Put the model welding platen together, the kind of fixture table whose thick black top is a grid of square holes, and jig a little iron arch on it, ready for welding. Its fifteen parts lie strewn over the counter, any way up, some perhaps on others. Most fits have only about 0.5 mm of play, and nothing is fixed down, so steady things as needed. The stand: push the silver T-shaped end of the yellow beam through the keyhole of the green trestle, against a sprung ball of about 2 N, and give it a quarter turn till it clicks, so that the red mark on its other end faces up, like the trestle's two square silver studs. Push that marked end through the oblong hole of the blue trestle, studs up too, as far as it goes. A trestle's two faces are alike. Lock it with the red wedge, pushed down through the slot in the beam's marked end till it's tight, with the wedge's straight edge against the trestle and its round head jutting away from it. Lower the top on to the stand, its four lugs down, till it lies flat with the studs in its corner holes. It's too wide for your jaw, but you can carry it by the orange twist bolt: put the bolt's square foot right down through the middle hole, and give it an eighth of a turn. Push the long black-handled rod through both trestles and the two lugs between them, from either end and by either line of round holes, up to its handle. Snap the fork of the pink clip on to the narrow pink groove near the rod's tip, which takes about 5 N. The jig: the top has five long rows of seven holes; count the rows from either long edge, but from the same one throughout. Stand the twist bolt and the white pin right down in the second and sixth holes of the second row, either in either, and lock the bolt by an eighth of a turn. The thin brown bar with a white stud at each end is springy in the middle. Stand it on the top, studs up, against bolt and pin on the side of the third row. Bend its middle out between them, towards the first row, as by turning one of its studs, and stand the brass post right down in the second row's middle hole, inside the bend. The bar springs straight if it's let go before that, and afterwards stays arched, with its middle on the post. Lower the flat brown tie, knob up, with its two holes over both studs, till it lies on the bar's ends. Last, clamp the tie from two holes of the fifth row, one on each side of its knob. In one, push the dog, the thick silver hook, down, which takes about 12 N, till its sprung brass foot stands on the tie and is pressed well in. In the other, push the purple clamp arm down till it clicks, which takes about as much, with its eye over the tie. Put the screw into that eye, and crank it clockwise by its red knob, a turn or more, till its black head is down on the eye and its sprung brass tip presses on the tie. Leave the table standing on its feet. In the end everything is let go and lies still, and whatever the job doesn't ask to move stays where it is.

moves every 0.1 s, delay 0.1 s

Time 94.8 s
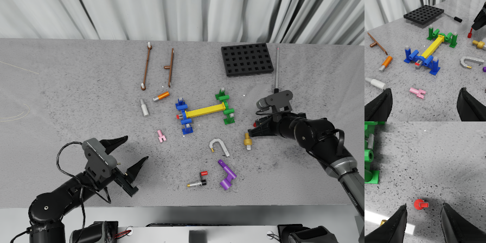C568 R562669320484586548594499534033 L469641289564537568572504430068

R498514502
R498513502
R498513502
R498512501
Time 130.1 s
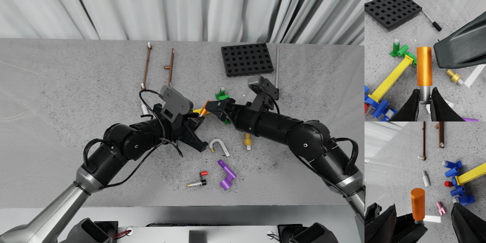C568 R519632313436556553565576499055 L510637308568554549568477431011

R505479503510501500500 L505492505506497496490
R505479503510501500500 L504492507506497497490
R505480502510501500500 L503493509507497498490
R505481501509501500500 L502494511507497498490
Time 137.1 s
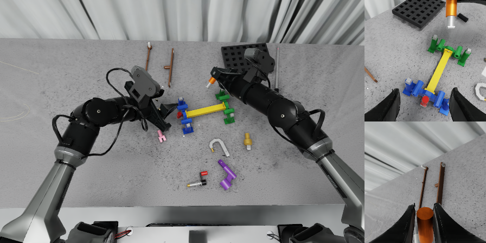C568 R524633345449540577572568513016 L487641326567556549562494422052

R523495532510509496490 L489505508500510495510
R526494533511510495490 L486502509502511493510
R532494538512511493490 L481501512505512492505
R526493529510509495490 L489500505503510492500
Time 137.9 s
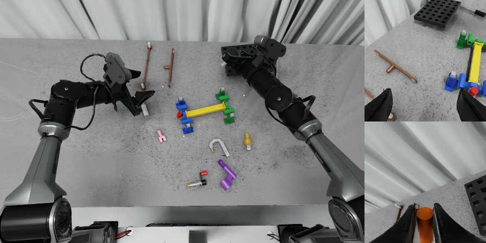C568 R538637364469532590582557508016 L469644340572548551555506417068

R532500536514514485490 L498490497504509489500
R523497525511510487490 L506490492501508490500
R520497523510510486490 L512490488500508490500
R518498523511510484490 L515490487498508490500
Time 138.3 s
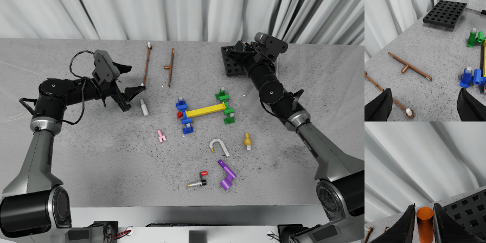C568 R545642373484528594589545502016 L465644343572544553555510417068

R520501524511512480490 L516490486498508490500
R519505522510512478490 L516491486497508490500
R518506518509512477490 L516491486497507490500
R518503515508511478490 L514492487497507491500
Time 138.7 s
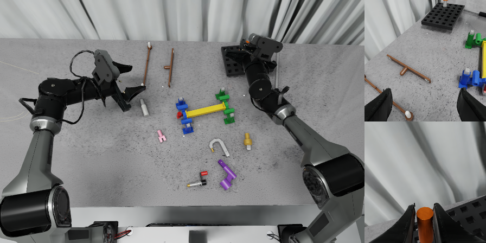C568 R551651381502525597597524492016 L466643342575542551553508416068

R512494509507507484490 L511495489498505493500
R510491506506506486490 L508498491498504496500
R507488504506505488490 L505500494499503498500
R506488504506504488490 L502501496
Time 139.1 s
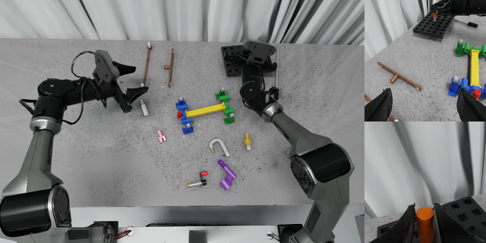C568 R556657383515524596598509483016 L468641340579539548550504414068

R504486503506502490490 L501501498
R502484502506500493490
R501484502506499494490
R500487502505499494490
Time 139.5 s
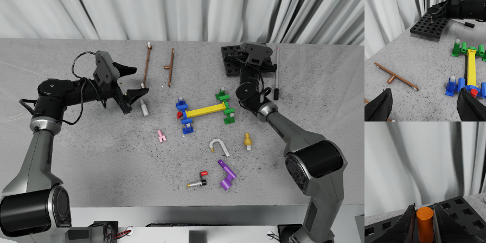C568 R557659384520522595598504479016 L469641339580539547549504413068

R499490502505499494490
R499490502505498495490
R498491501504498496490
R498490500504497496490
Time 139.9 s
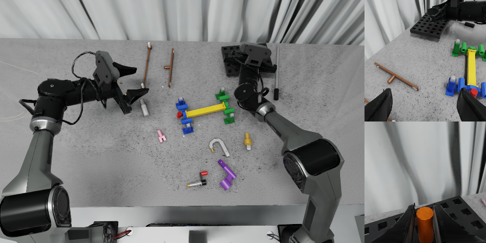C568 R558662384522522595597502477016 L469641339580539547549504413068

R498485500505497496490
R498484500505497496490
R498483500505497496490
R498483500505497497490
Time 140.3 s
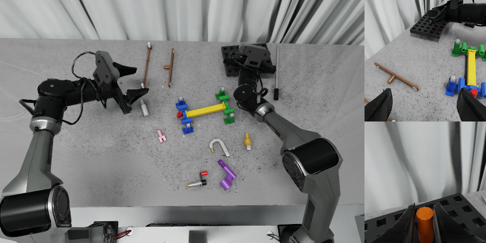C568 R558662384522521595597502477016 L469641339580539547549504413068

R498483500505497497490
R498483500505497497490
R498483500504498497490
R499484500504498498490
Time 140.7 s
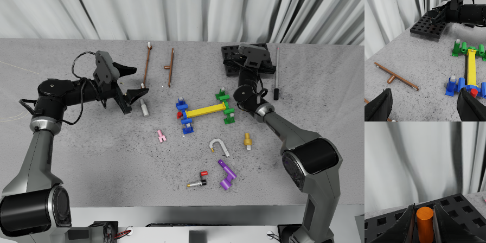C568 R557662384520520596598500479016 L469641339580539547549504413068

R500485500503499499490
R500488500
R501493500
R501497500
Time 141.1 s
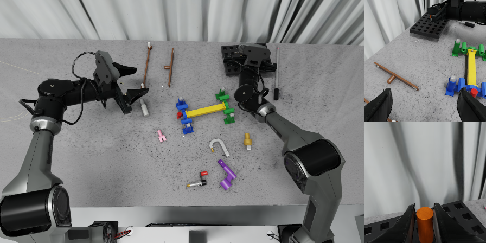C568 R557659384519518597598500480016 L469641339580539547549504413068

hold
hold
hold
R500502501
R500504501499499499490
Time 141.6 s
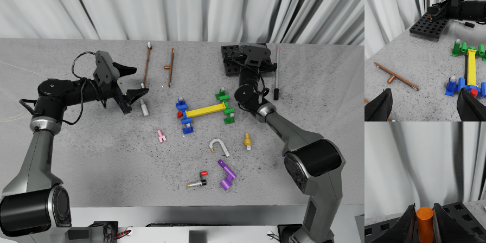C568 R557658384519517597598500480016 L469641339580539547549504413068

R500505501
R500506501
R499506500
R499507500
R499507500
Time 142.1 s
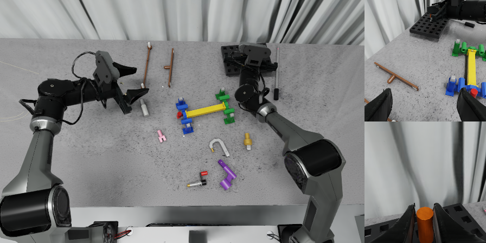C568 R557658384519517597598499481016 L469641339580539547549504413068

R499507500
R499507500
R500507500
R500507500
R500507500
R500506500
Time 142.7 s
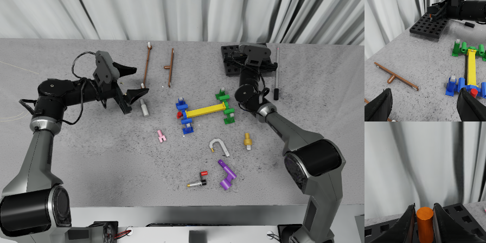C568 R557658384519517597598499481016 L469641339580539547549504413068

R500504500
R500502500
hold
hold
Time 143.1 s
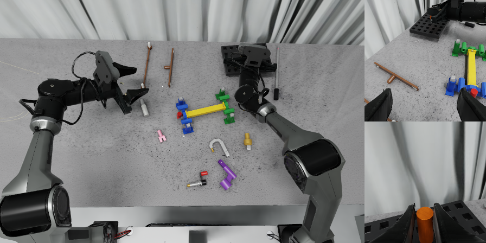C568 R557660384519518597598499481016 L469641339580539547549504413068

hold
R500506500
R500511500
R500519500499500500490
R500523500498500500490
R499524499497500500490
R499528498494500500490
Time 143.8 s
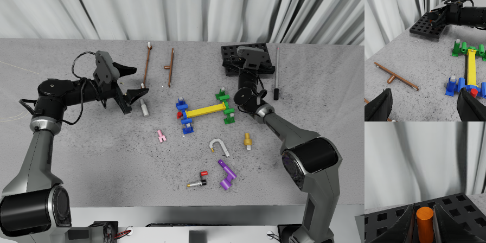C568 R557663384518518597598499482016 L469641339580539547549504413068

R499530497493500500490
R499532497493500500490
R499532497493500500490
R499531497493500500490
R500519498496500500490
R501508499499501500490
R501504499500501500490
R501500500501501499490
hold
hold
R501501499
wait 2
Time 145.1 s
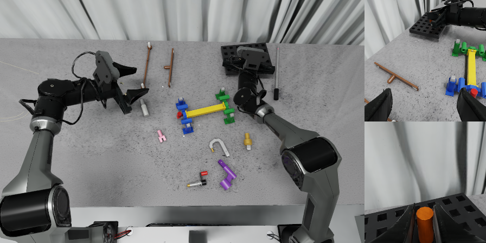C568 R557663385518518597598499482016 L469641339580539547549504413068

hold
hold
hold
hold
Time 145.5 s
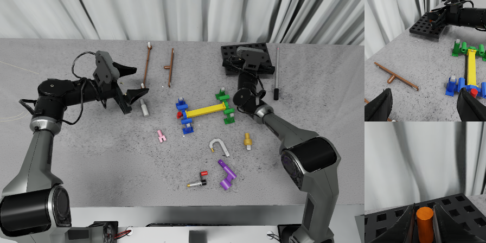C568 R557663384519517597598499481016 L469641339580539547549504413068

R500500501500494500490
R500499501500488500490
R499500501500483500490
R499500501499480500490
R498501501499480501490
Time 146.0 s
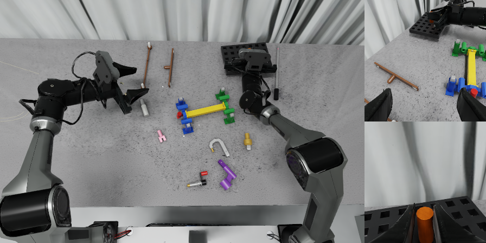C568 R556663385504516599600497497016 L469641339580539547549504413068

R498501500499481501490
R499501500498482501490
R499501499498483501490
R499501499498483502490
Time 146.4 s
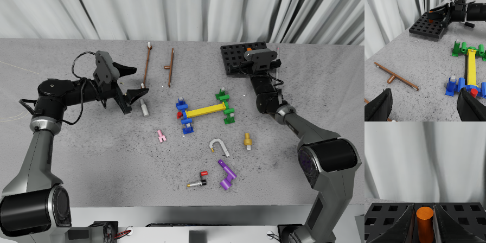C568 R556663385482516597598496519016 L469641339580539547549504413068

R500501499498483502490
R500501499498483502490
R500500500498482502490
R500501501498482502490
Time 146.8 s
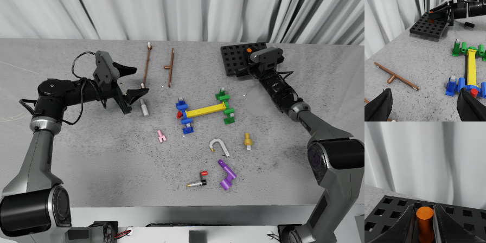C568 R555663384461517591592496540016 L469641339580539547549504413068

R500501501498483502490
R501501501498488502490
R502501502498492503490
R502501503499498504490
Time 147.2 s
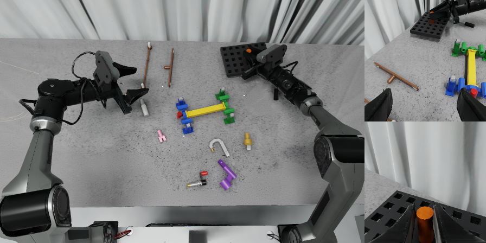C568 R554663383444519581582495557016 L469641339580539547549504413068

R503501505499502504490
R504501506499504504490
R504501506498504504490
R504501506498504504490
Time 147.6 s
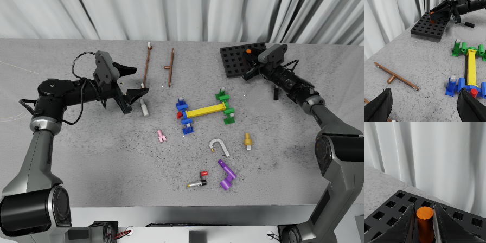C568 R554663383442518580581495559016 L469641339580539547549504413068

R504501506499504504490
R504500505499504503490
R503500504499503502490
R503501502
